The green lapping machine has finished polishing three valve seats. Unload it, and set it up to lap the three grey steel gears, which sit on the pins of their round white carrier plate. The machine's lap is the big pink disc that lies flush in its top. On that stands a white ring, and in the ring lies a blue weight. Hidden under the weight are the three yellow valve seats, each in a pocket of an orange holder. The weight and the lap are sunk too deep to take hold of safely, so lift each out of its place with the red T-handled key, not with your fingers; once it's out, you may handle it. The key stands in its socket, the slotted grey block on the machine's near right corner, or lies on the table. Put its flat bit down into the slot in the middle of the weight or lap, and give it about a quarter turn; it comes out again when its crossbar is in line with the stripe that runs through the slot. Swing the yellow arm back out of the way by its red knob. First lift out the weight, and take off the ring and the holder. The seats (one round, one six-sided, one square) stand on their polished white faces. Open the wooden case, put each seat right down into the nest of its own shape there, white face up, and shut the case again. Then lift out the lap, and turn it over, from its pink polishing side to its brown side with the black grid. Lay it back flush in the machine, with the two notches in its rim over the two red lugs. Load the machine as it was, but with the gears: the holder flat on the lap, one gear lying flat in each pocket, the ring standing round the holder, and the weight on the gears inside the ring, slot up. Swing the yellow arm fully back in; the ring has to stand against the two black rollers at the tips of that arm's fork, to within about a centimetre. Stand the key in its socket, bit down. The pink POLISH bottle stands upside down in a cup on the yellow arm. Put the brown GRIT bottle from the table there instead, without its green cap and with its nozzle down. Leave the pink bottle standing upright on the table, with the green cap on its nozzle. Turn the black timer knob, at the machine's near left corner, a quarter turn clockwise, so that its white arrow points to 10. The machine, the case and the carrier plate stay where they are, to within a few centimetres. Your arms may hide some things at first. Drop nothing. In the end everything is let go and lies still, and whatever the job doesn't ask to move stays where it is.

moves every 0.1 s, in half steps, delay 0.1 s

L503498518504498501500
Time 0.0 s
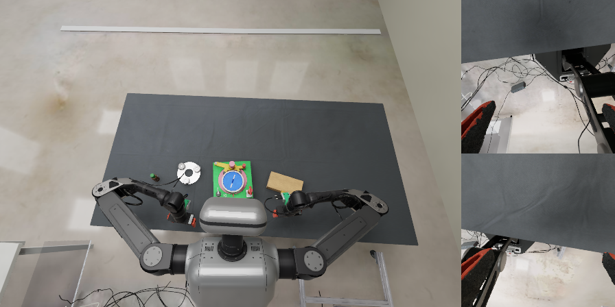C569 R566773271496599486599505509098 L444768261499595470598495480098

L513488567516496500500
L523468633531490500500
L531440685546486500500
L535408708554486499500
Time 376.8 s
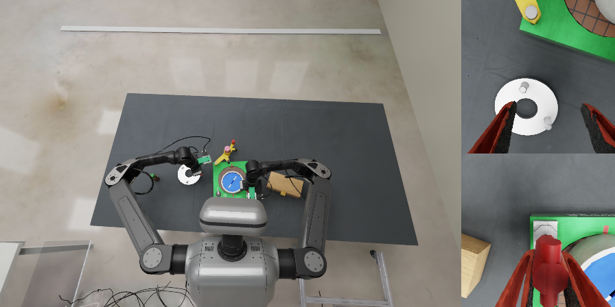C569 R525778305501598480400500497022 L458775334516599506533500405059

hold
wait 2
R501504502498502501490
R501508502
R500506500499500502515
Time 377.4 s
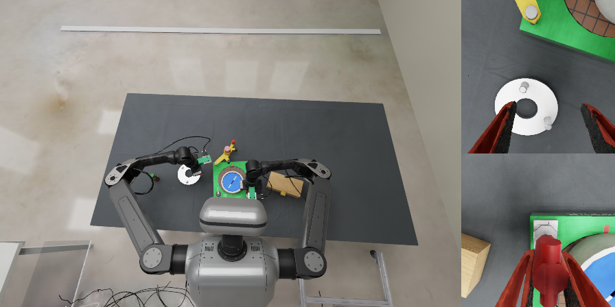C569 R525779306501598480400500497022 L458775334516599506533500405059

R499502498501500502515
R499502498500500500513
hold
hold
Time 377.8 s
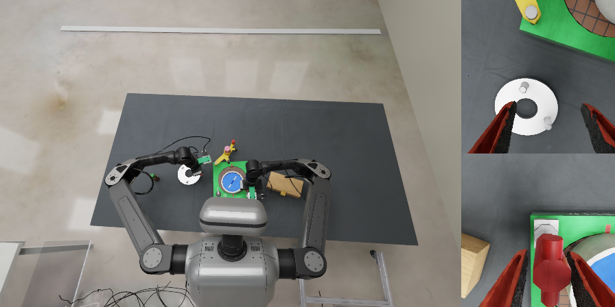C569 R525779306501598480400500496036 L458775334516599506533500405059

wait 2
R499490498
R500476500
R500468500
R499464504
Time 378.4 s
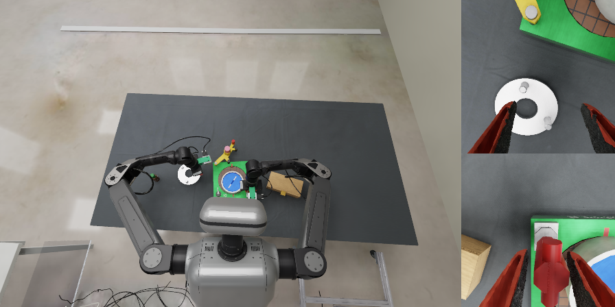C569 R525777305501598479400500496036 L458775334516599506533500405059

R499464504502500501514
R499464504502500501514
R499462504502502501508
R502462506
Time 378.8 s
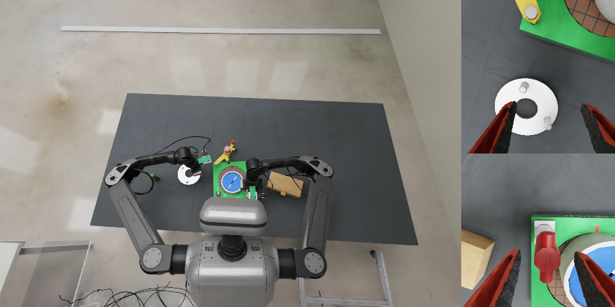C569 R525771305500598479400499496049 L458775334516599506533500405059

R502466506
R502480506
R501490504
R501496502
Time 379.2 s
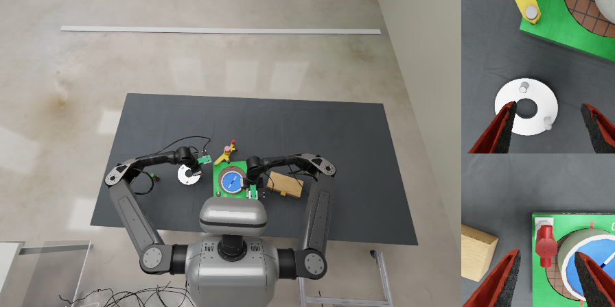C569 R525767305500598480400499496049 L458775334516599506533500405059

R501496502
R501496502
R501496502
hold
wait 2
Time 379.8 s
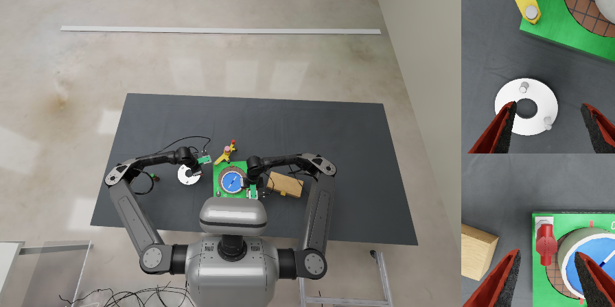C569 R525767305500598480400499497049 L458775334516599506533500405059

hold
R497500503500504500500
R487500512500516500500
R474500526502530501500
R462498542505544505500
R452498551506554507500
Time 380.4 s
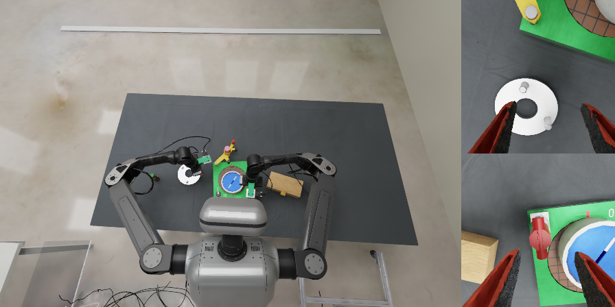C569 R523767308496598480401499513049 L458775334516599506533500405059

R448496558504562507500
R445494563503564510500
R446492565503564510500
R449490564501562510500
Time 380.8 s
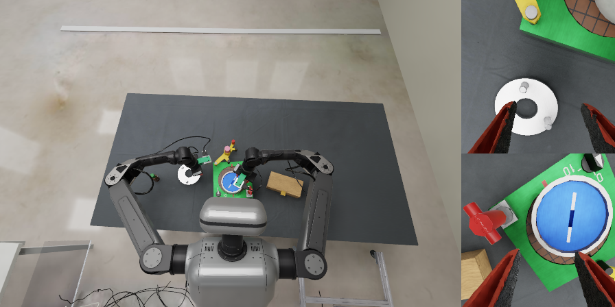C569 R514766319483598487417493556049 L458775334516599506533500405059

R452490557501556510500
R458490551501546510500
R467492538500534508500
R478494525501520504500
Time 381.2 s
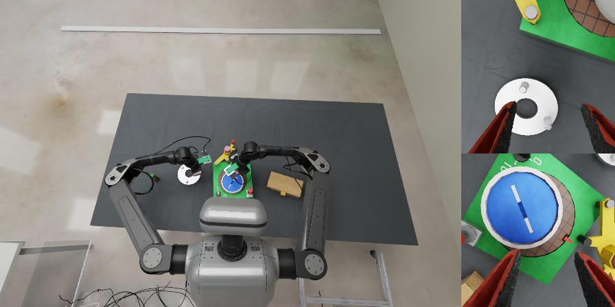C569 R506764331473596496448489584049 L458775334516599506533500405059

R489498511501506502500
R493500504
R496500501
hold
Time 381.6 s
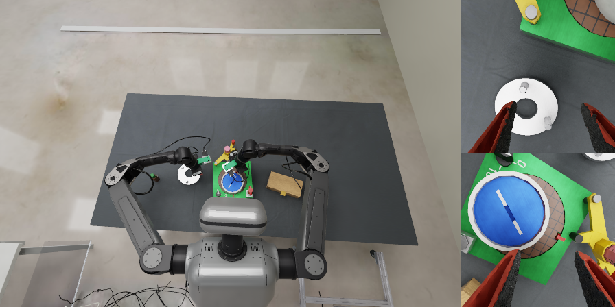C569 R505763332472596497451488586049 L458775334516599506533500405059

R496500501
hold
R495502504500504500500
R490504515499516504500
R484506532498530507500
R479510545496542509500
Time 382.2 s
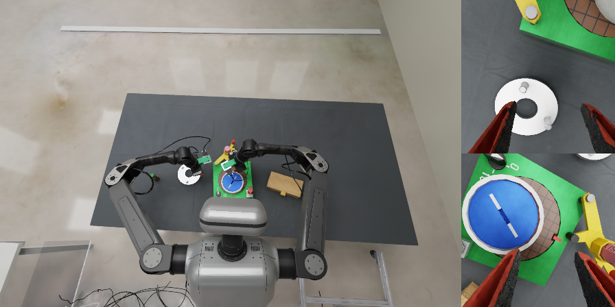C569 R503763336469595500461487591049 L458775334516599506533500405059

R474514555494552514500
R474518561492556517500
R477520567490560517500
R477520567491560519500
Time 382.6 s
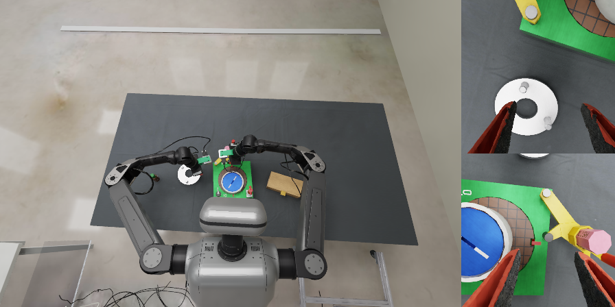C569 R498765348461591510501489599049 L458775334516599506533500405059

R480520564491556519500
R485518556491548519500
R489516549492542517500
R493514535493532512500
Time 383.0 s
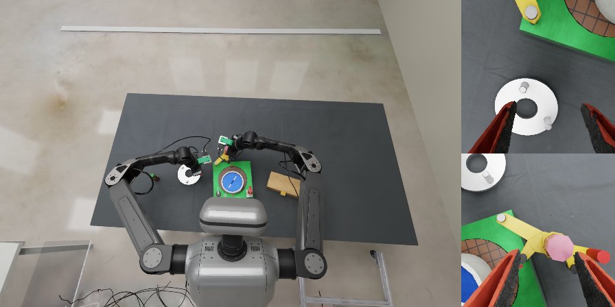C569 R495767359455587520535496594049 L458775334516599506533500405059

R495512520496518507500
R498508507499506502500
R498506499
R499506496
